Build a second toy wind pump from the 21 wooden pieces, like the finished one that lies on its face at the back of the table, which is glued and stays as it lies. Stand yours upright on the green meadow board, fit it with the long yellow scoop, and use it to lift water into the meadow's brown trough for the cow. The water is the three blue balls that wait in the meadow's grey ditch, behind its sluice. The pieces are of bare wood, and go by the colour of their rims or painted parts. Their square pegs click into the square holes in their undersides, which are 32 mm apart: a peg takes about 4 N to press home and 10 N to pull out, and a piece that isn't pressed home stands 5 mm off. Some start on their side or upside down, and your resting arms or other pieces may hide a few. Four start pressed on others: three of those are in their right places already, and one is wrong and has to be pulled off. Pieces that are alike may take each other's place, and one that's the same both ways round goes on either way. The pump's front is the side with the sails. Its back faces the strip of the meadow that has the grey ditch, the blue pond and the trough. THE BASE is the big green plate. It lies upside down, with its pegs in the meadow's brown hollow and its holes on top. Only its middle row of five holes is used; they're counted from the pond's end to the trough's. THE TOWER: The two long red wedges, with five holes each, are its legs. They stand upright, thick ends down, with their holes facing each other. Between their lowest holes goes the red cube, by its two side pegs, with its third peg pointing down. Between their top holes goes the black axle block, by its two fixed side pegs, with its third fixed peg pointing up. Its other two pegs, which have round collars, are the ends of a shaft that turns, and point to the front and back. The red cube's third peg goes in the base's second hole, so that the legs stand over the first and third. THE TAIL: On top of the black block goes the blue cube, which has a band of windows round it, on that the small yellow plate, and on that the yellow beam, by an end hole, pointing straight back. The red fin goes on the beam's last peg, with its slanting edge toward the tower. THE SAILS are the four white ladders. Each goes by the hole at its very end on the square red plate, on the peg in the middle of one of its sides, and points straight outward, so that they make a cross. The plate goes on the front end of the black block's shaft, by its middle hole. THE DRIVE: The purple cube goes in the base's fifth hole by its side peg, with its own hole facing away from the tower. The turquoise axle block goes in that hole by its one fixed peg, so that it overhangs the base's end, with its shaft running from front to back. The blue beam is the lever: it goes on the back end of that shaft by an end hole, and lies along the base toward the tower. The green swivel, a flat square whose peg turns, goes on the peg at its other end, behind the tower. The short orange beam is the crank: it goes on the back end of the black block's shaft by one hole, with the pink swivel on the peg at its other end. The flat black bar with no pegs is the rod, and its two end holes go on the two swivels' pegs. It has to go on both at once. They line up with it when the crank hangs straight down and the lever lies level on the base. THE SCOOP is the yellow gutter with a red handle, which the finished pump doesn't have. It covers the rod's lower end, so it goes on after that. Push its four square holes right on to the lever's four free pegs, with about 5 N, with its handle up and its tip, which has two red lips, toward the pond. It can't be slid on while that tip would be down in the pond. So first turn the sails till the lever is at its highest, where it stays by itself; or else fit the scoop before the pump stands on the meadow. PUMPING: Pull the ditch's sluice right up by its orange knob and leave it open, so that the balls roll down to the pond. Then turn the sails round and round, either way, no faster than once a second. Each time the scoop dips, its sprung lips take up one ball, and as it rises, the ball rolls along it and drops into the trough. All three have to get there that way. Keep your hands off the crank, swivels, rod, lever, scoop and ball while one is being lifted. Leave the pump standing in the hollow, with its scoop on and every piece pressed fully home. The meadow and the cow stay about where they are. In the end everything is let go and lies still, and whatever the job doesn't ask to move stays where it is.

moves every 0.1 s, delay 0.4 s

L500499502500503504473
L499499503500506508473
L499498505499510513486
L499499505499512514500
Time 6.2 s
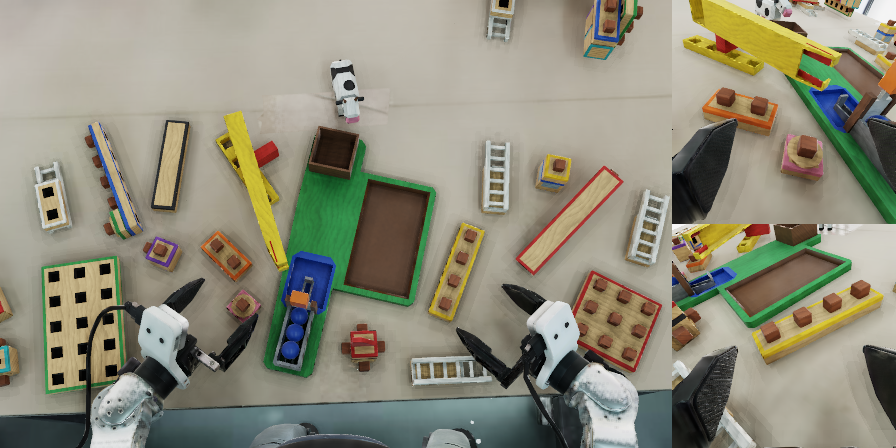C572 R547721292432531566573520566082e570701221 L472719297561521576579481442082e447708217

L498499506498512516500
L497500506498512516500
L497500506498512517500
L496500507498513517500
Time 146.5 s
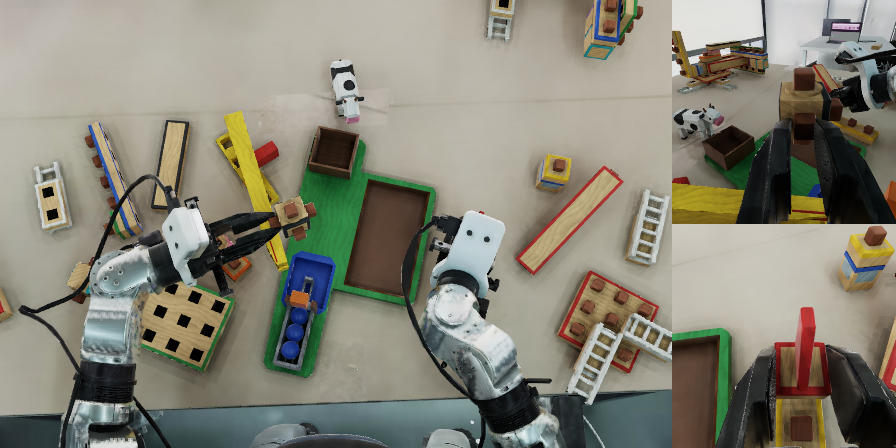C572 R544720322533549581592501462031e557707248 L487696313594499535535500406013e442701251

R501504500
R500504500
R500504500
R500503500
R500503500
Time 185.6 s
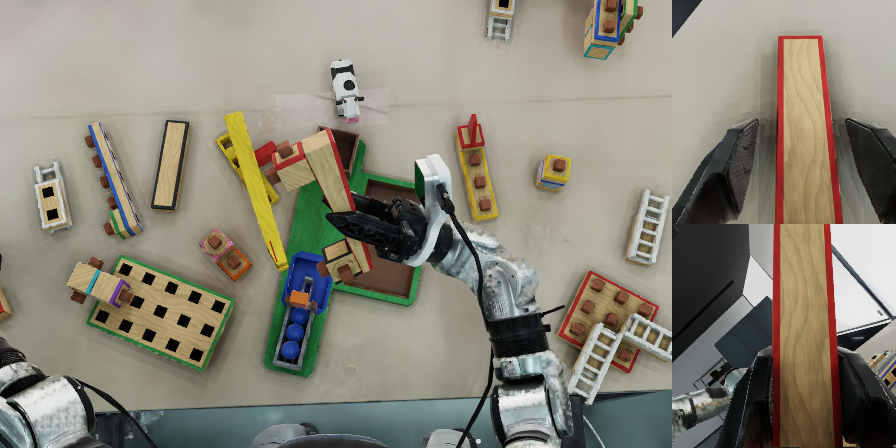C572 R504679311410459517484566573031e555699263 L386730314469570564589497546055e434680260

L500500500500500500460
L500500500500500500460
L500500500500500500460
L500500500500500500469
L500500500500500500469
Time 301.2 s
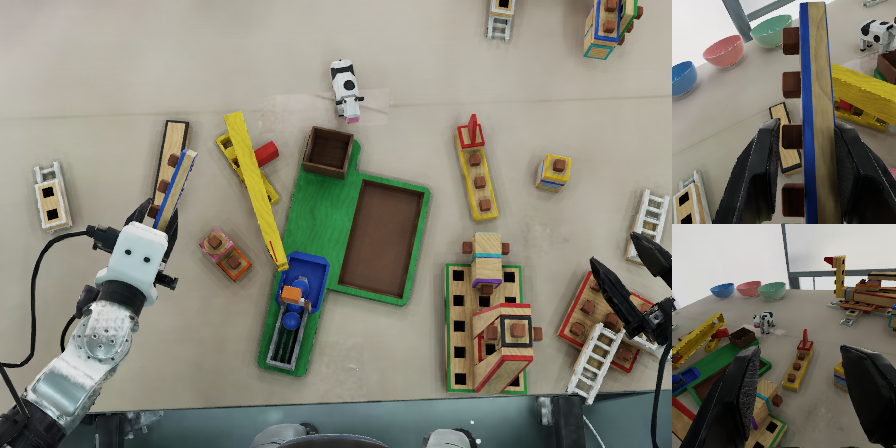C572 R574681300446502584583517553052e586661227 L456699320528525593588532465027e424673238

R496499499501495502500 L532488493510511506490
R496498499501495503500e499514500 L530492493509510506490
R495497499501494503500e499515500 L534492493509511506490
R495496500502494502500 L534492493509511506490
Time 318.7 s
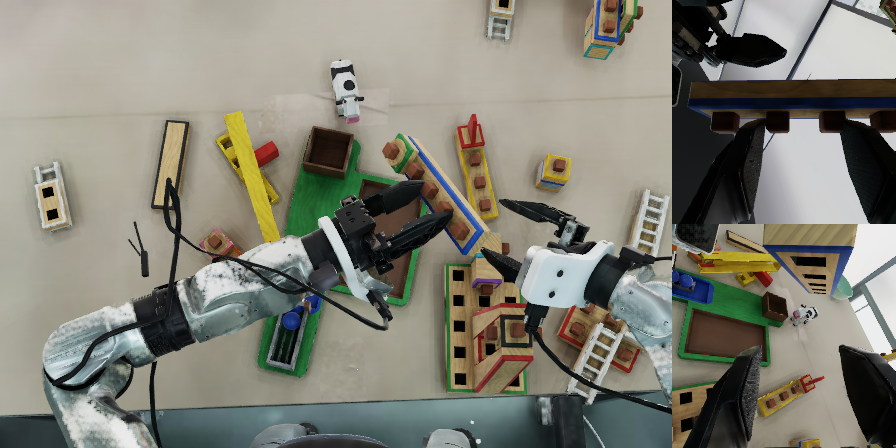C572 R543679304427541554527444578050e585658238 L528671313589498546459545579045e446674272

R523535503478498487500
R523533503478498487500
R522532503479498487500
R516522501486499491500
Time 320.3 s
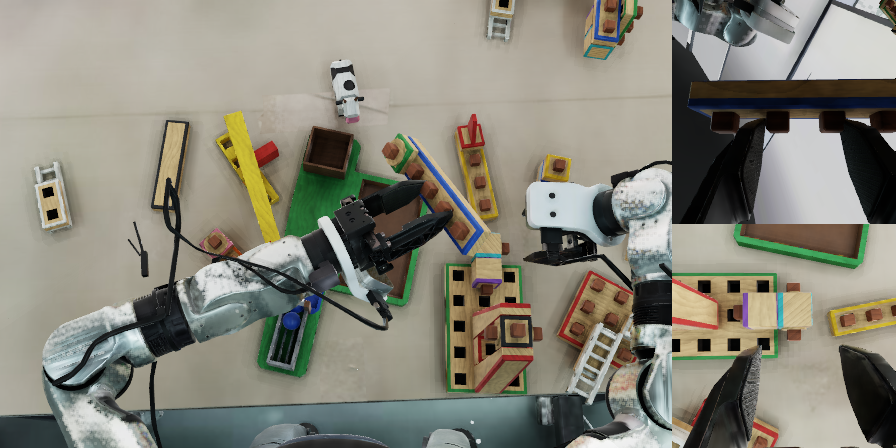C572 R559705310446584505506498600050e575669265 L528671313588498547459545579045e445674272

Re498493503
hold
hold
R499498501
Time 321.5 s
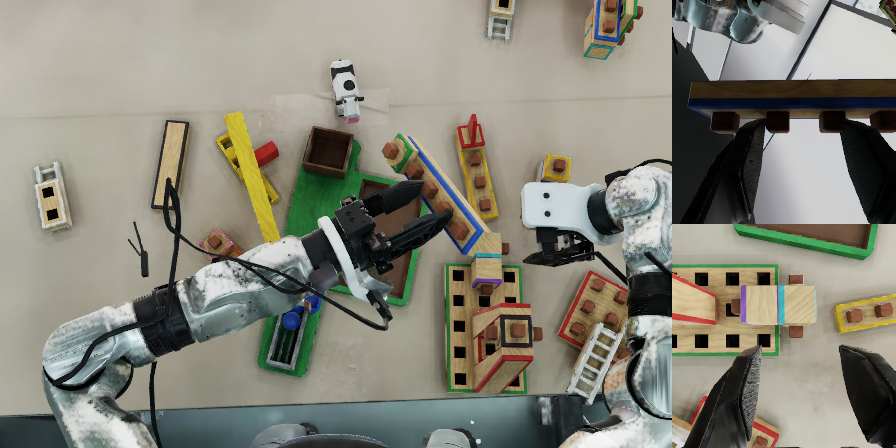C572 R559707310448586502505500600050e574668267 L528671313588498547459545579045e445674272

R496517501
R500515500
R500514499
R499513498
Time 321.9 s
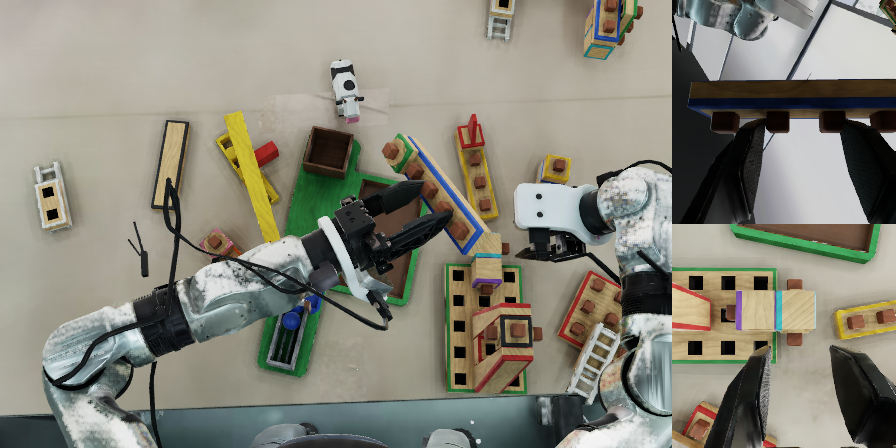C572 R557710311447585502504500600038e573669267 L528671313588498547459545579045e445674272

R499512498
R499512498
R499511499
R499511499e498499502
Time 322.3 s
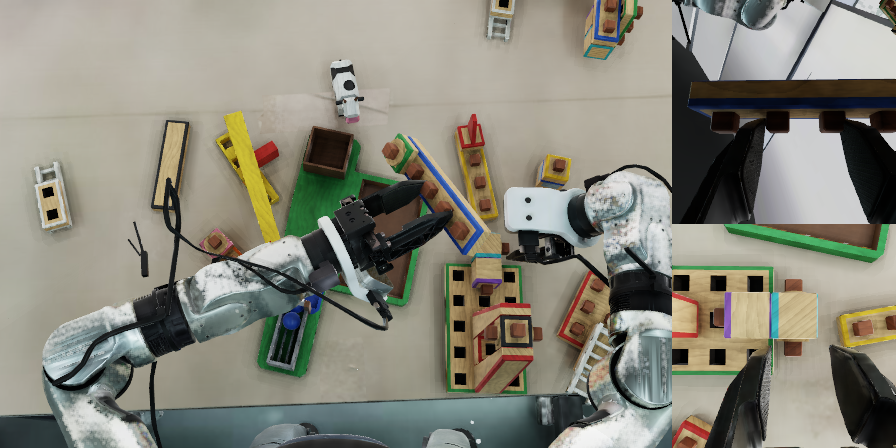C572 R556714312447585502504500600037e571672268 L528671313588498547459545579045e445674272

R501509498e499498501
R500505498
R501502499
hold
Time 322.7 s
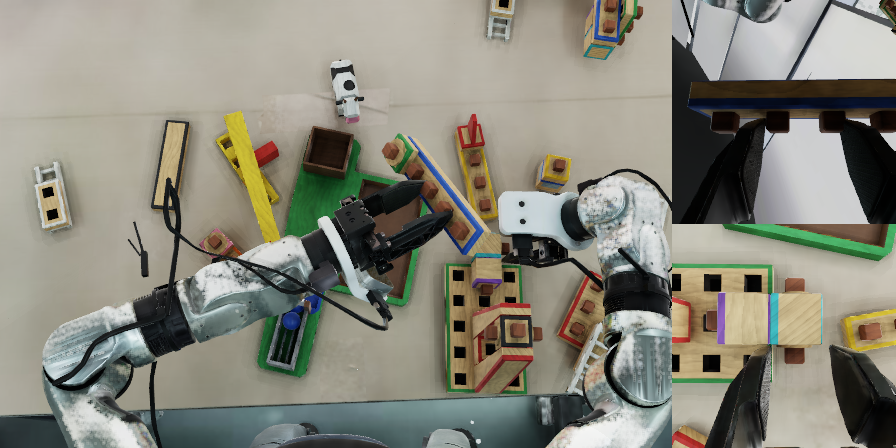C572 R555717312448585502504500600037e571673269 L528671313588498547459545579045e445674272

hold
R501500500500501499462
R501500500500501500462
R500500499500500500478
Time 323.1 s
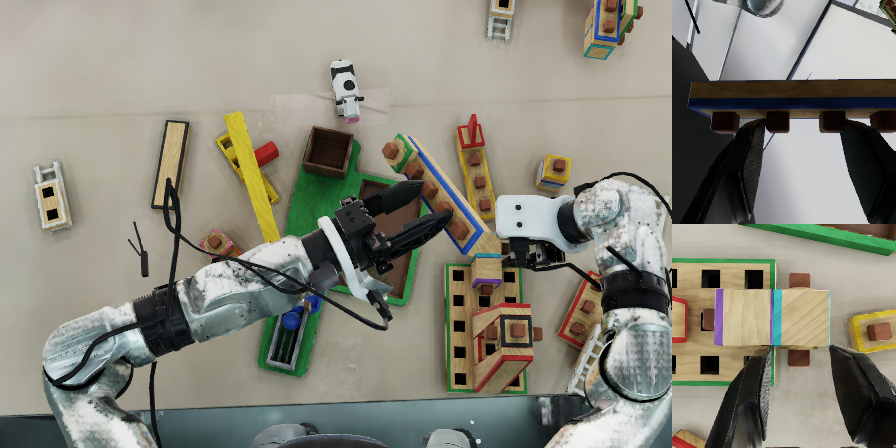C572 R555719311448586501503501600037e570672269 L528671313588498547459545579045e445674272

R499501500500500500487
R498501500500499500487
R499501500500500500487
hold
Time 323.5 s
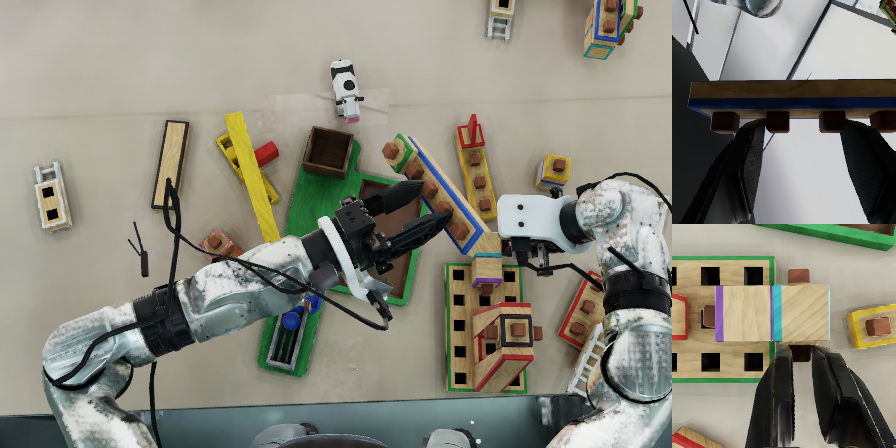C572 R555719311449586502505501600013e571672269 L528671313588498547459545579045e445674272

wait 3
L500504500495498500490
L500508500490497500490
L500512498484495499490
L501514497481495498490
L502516496478494497490
L501516496478494497490
L501516496477494497490
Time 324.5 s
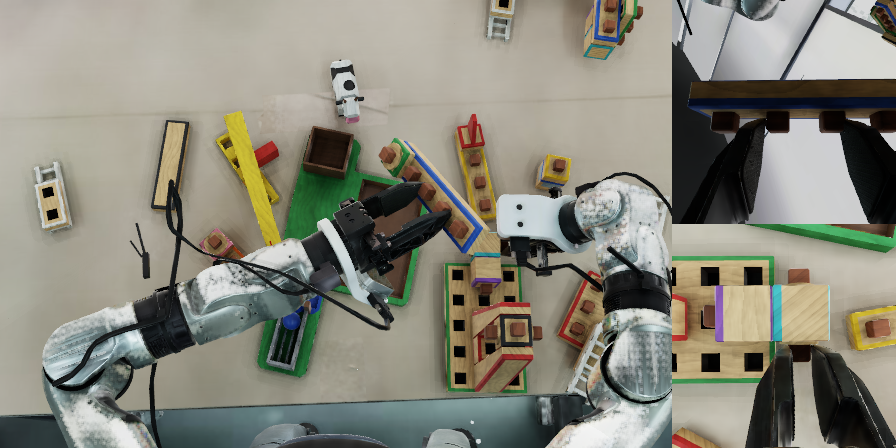C572 R555719311449586502504501600013e571672269 L528673313587502550456550575045e445674272

L501516496477494498490
L502516495477494498490
L501517495477494498490
L501517495478494497490
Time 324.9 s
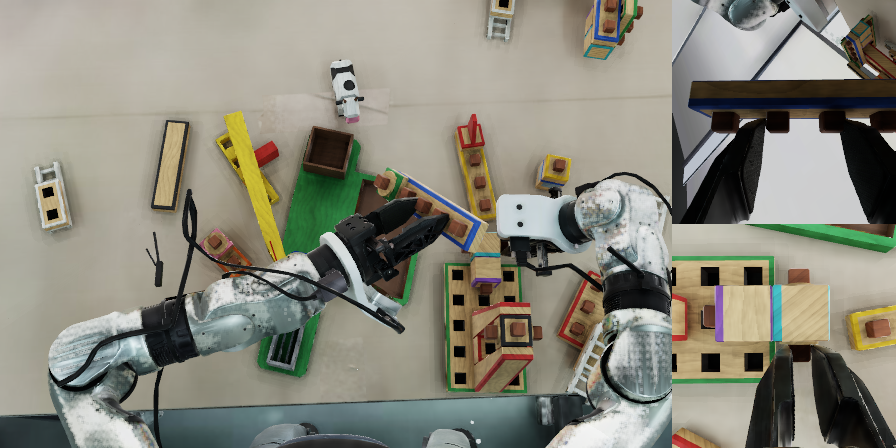C572 R555719311449586502504501600013e571672269 L528679313583511554453566558045e446677272

L501517495478494498490
L501516495478494498490
L501516495477494498490
L501517495477494498490
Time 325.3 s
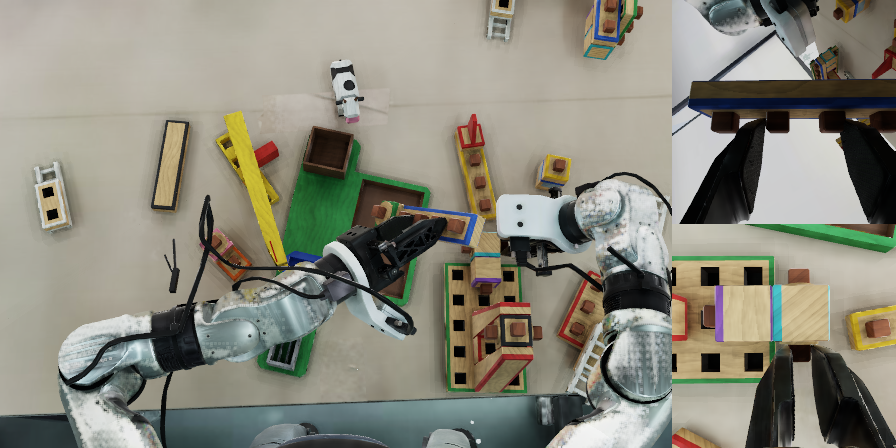C572 R555719311449586502504501600013e571672269 L528685311578526557451582531045e447679272

L501517494477494498490
L501517494477494498490e509513499
L501517495477494498490e510513499
L501516496478493497490
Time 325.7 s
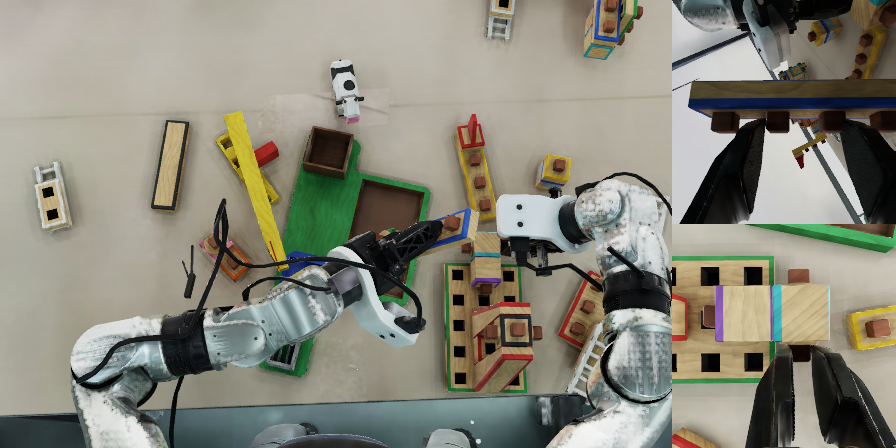C572 R555719311449586502504501600013e571672269 L528691310574538555452588503045e450682272

L500516497478493498490
L501517495478493498490
L501517495478494498490
L501518495478494498490
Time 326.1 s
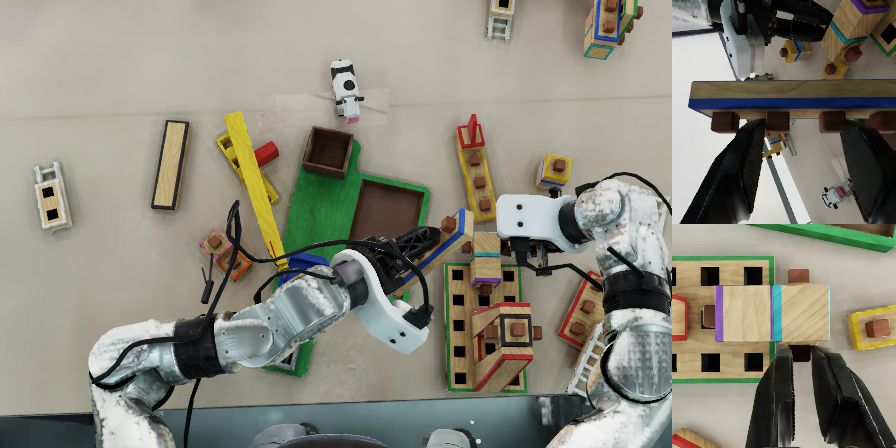C572 R555719311449586502504501600013e571672269 L528697308572551548456586475045e453686272

L501517495477494498490
L501517495477494499490
L501517495477494499490
L501518494477494498490
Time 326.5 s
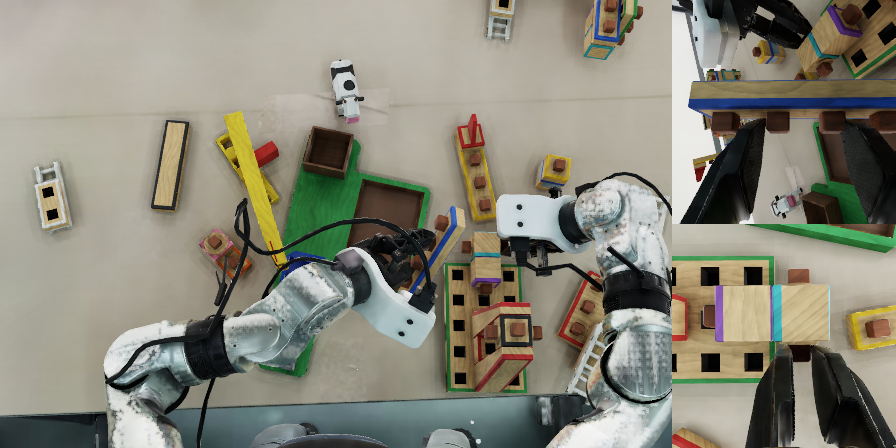C572 R555719311449586502504501600013e571672269 L528703307569560540463577449045e456689272

L501518494477494498490
L502517494478494498490
L502516494478494498490
L502516493478494498490
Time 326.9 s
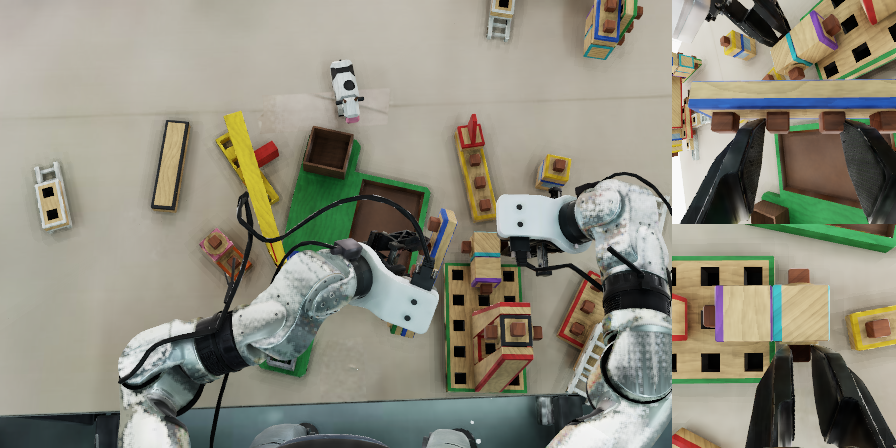C572 R555719311449586502504501600013e571672269 L528708305568568529470561426045e459691272

L502516493477494498490
L503516493477495498490
L504517494477495498490
L506516493479495498490
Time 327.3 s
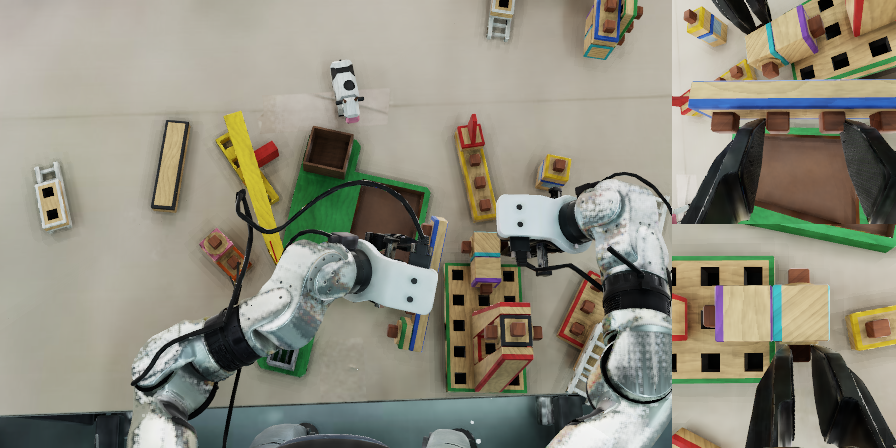C572 R555719311449586502504501600013e571672269 L528714304568572516480539410045e462693271

L507514493481496498490
L505509494488498499490
L507505495493500500490
L511502495497501500490
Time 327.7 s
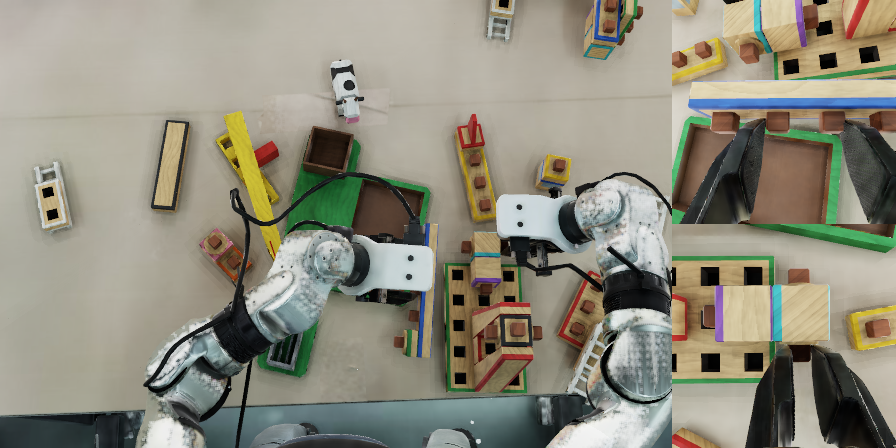C572 R555719311449586502504501600013e571672269 L528719303569572503489514402045e465694271

L512501495497502500490
L512500496
L511500497499501499490
L512500496499501499490
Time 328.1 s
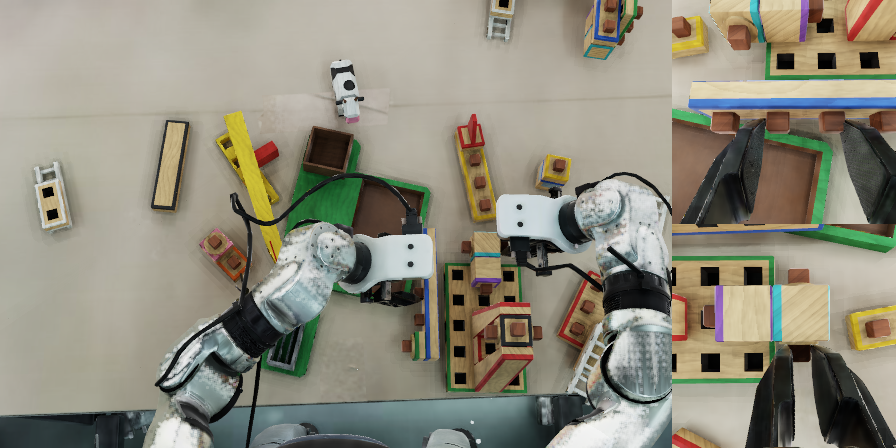C572 R555719311449586502504501600013e571672269 L529723302570571496495500400045e468694271

L510499496
L507500496
L507499496501503500490
L507499496501503500490
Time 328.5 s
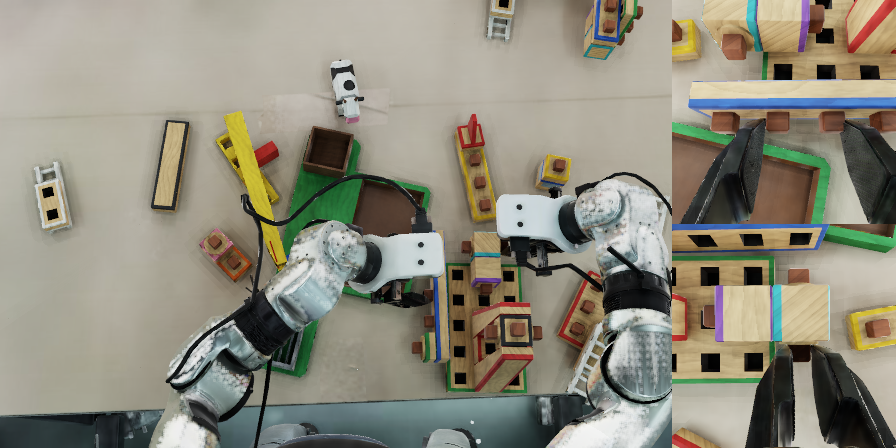C572 R555719311449586502504501600013e571672269 L532723302570571494496496400045e471694272

L507499496501503500490
L507499496502503499490
L507499496502503499490
L507499496502503499490
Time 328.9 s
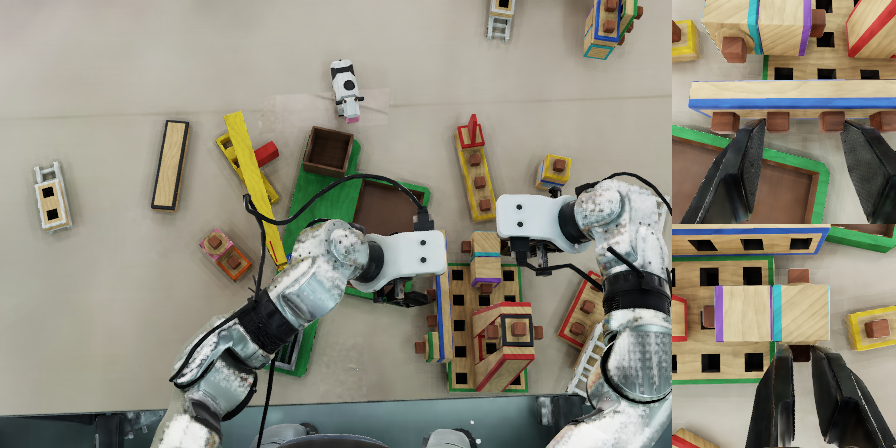C572 R555719311449586502504500600013e571672269 L533723302570571494497494400045e472694272

L507499496502503499490
L509498495503503499490
L512497495505503498490
L515497495506504498490
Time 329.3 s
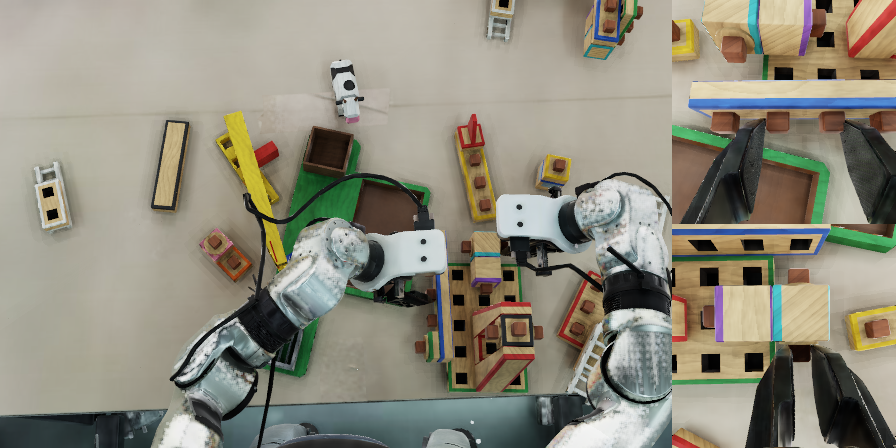C572 R555719311449586502504500600013e571672269 L533723302570571493497494400045e472694272

L515497495505504498490
L514498494504504498490
L514498493503504498490
R498500499 L514498493503504499490
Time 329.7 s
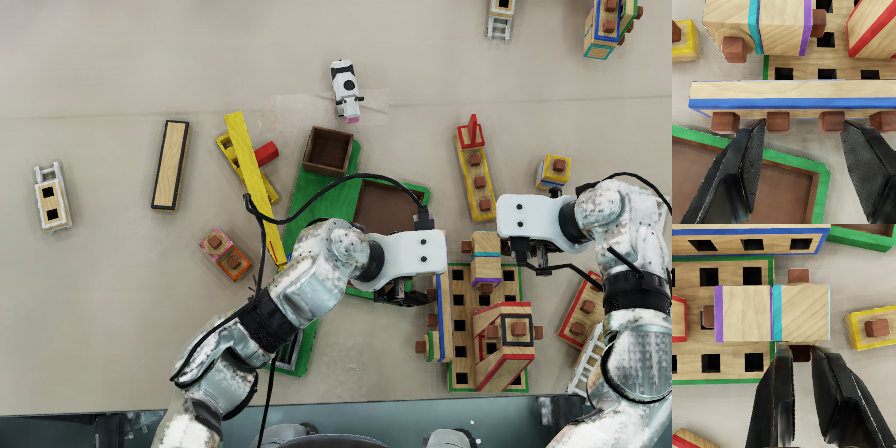C572 R555719312449586502505500600013e571672269 L533723302571571494497495400045e472694272

R498500499 L513498493503505499490
R497500499 L512498492503505499490
R496500499 L511499492503505499490
R496500499 L511499492503505499490
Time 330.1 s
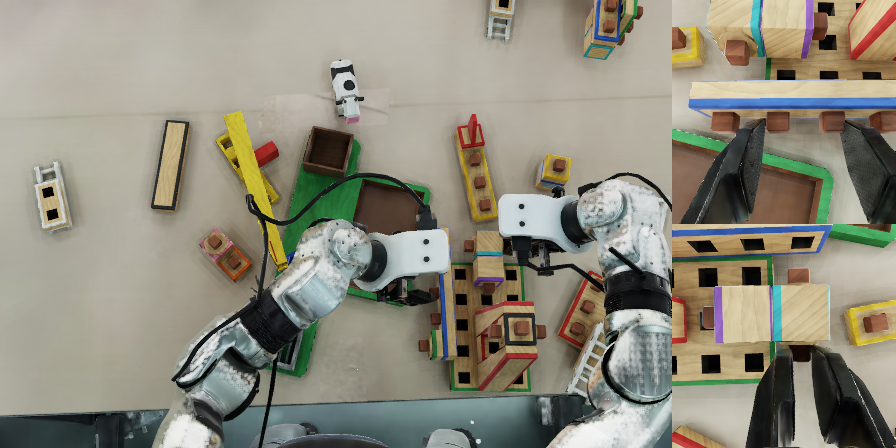C572 R556719312449586503506500600013e571672269 L534723303571570495497496400045e472694272

R496500499 L511499492503505499490
R496500499 L511499492502505499490
R496500499 L511499492502505499490
R496500499 L510499492502504499490
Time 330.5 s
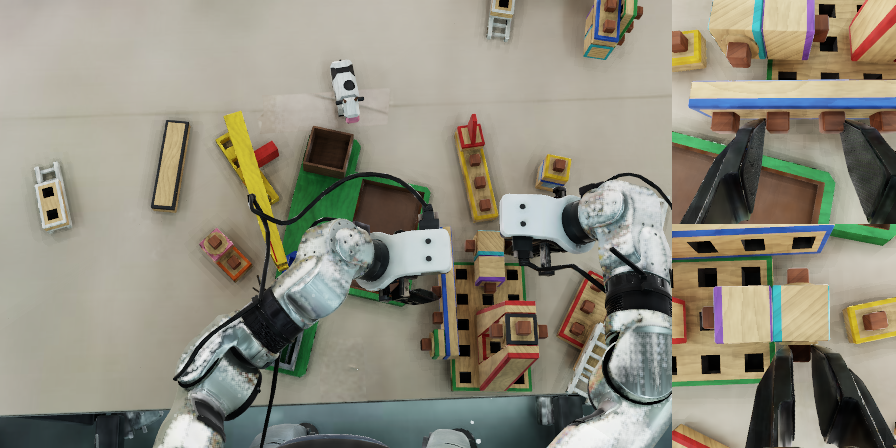C572 R556719312450586503506500600013e571672269 L534723303571570495497496400045e473693272

R496500499 L510499492503504499490
R496500499 L510499492503504499490
R496500499 L510499492502504499490
R496500499 L506499493501504500490
R496500499 L503499496
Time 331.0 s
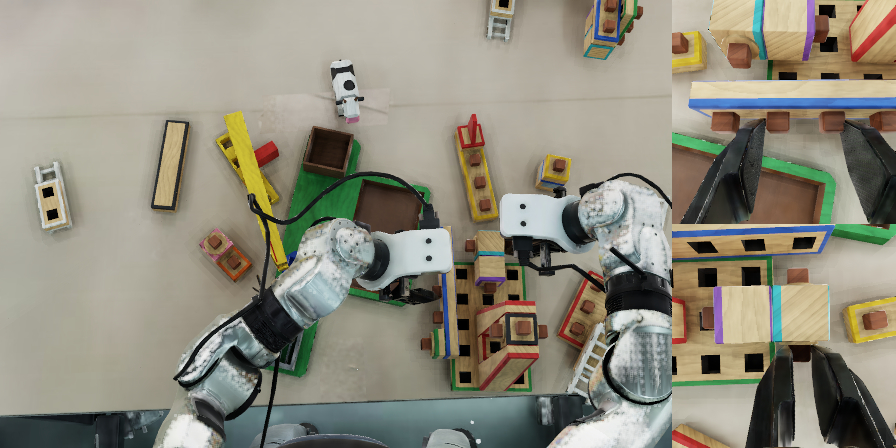C572 R556719312450586503506500600013e571672269 L534723303571570496497497400045e473693272

R496500499 L502499498
R496500499
R497500499
R497500499
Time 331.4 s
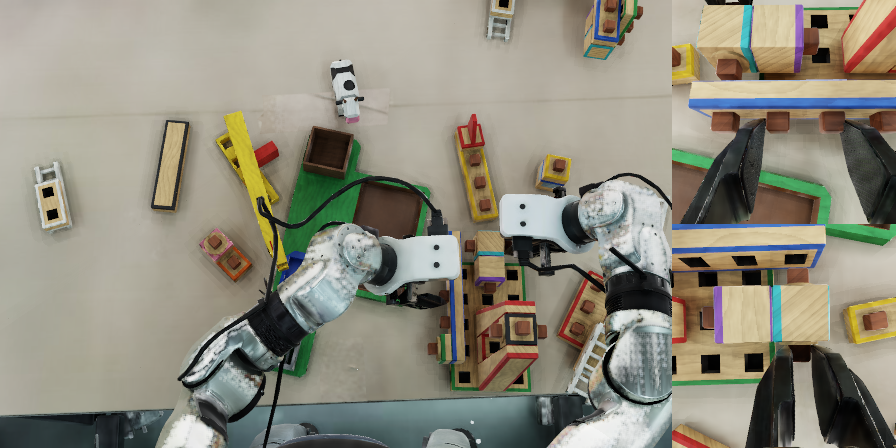C572 R556719312450586503506500600013e571672269 L537723302572569495495498400045e474694272

R497500500
R497500499
R497500499 L501500501
R497500499 L503500501
R498500500 L503501501
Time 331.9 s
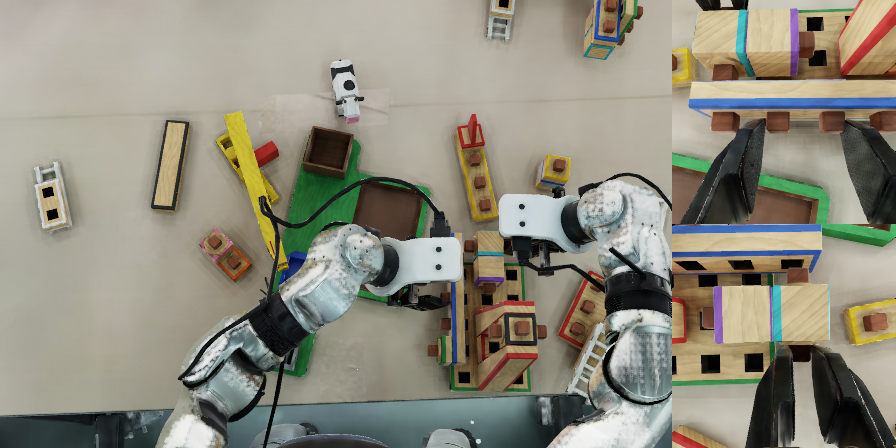C572 R556719312450586503506500600013e571672269 L537723301572570494493499400045e474694272

R498500499 L502501501
R498500499 L502500501
R497499499
R498500499
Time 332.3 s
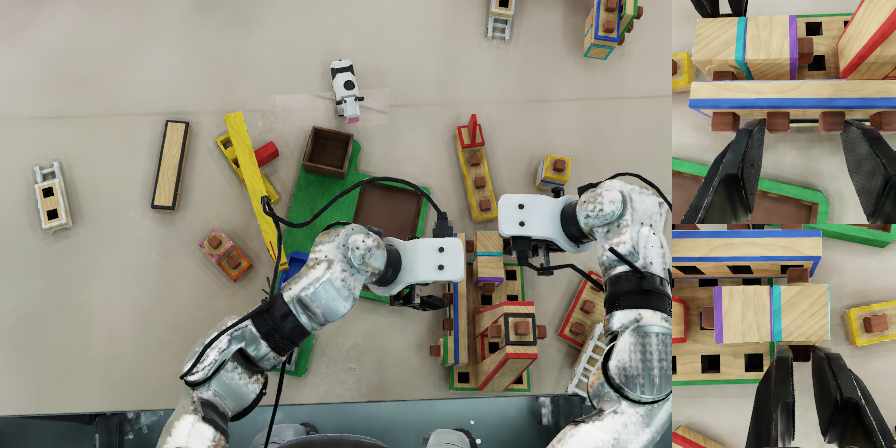C572 R556719312449586503506500600013e571672269 L538722301572570494493499400045e474693272

R498500499
R498500500
R498500500
R498500499
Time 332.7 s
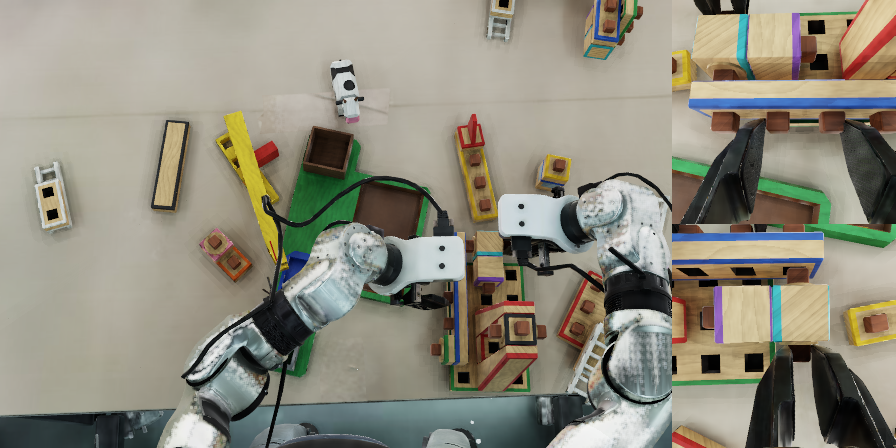C572 R556719312450586503506500600013e571672269 L538723301571570494493498400045e475693272

R497499499
R497499499
R497500499
R498500500
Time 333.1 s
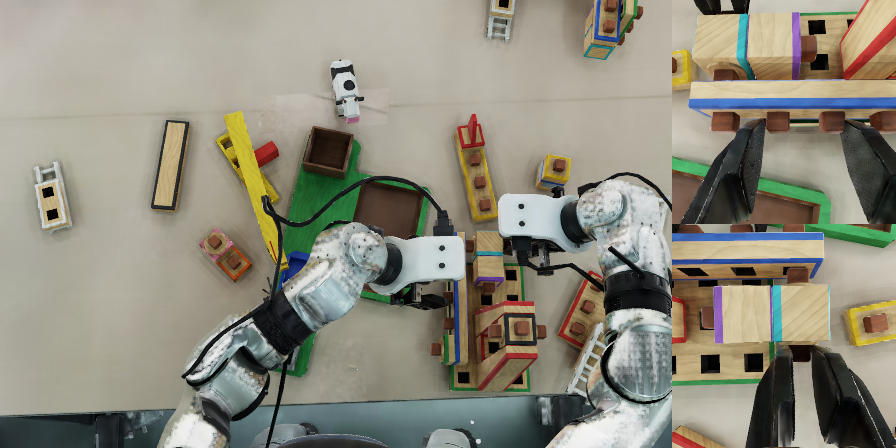C572 R556719312449586503506500600013e571672269 L538723301571570494493498400045e475693272

R498500500
R498501498
R498503496499498500490
R498503496 L503499500
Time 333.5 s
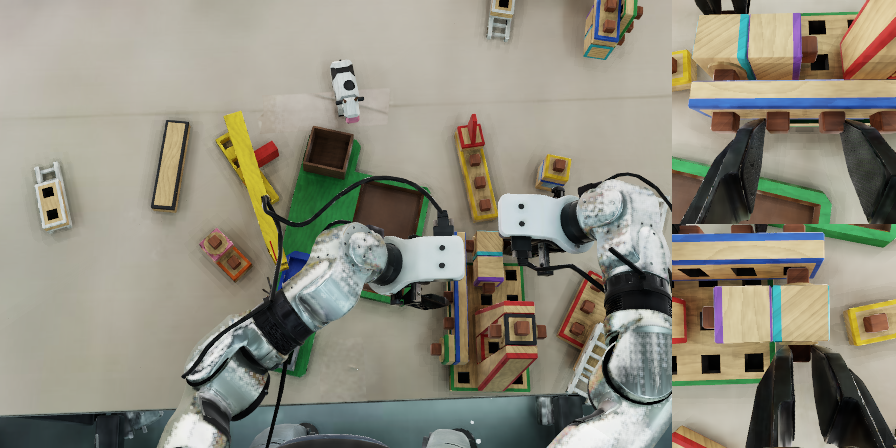C572 R556719312450586503506500600013e571672269 L538723301571570494493498400045e475693272

R498502497 L504499500
R498502497 L505499499
R498502497 L504500499
R498503497 L503500499
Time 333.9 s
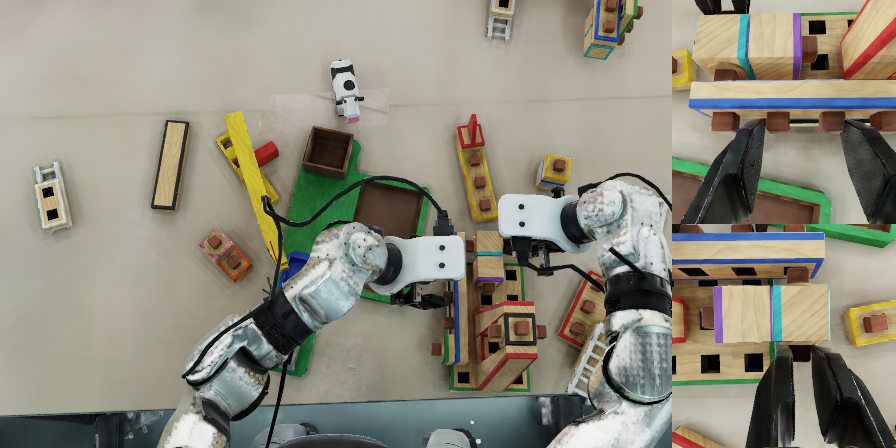C572 R556719312449586503506500600013e571672269 L538723302571570494493498400045e475693272

R499503497 L503499499
R497502497 L504499498
R496502497499498501490 L505498497500502499490
R494501497499498502490 L507497496
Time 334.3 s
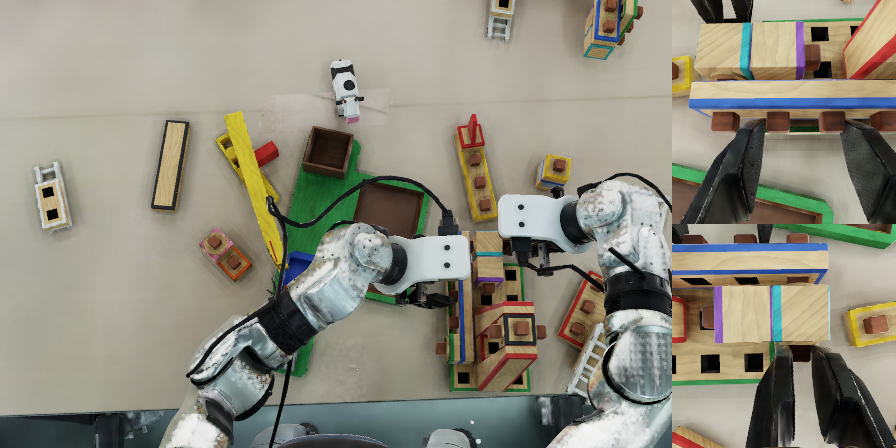C572 R556719312449586503505500600013e571672269 L540723302572570495494499400045e476693272

R492501497499497502490 L508496496500503498490
R491501498499497502490 L508496495501503498490
R490501498499496503490 L509495494501503498490
R490500498499496503490 L510495494501503498490
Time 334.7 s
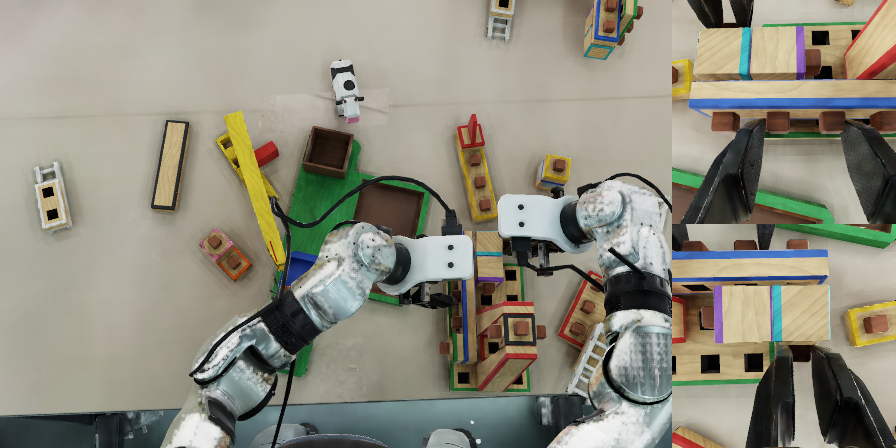C572 R556719312449586503505500600013e571672269 L541723302571570495494499400045e477692272

R492500498499497502490e498496502 L510495494501503498490
R491500497499496502490 L510495494501503498490
R490501497499496503490 L509495494501503497490
R490500497500496503490 L509495494501503497490
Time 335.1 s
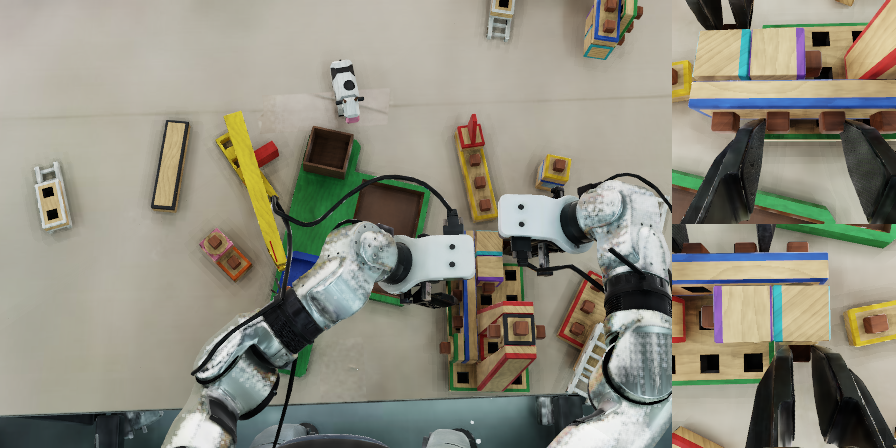C572 R556719312449586503506500600013e571672269 L541723302571570494494498400045e477692272

R491500497499496503490 L509495494501503497490
R489501497499496503490 L508495494501503498490
R491500497499496502490 L508495494500503498490
R490500497499496502490 L508495494500503498490
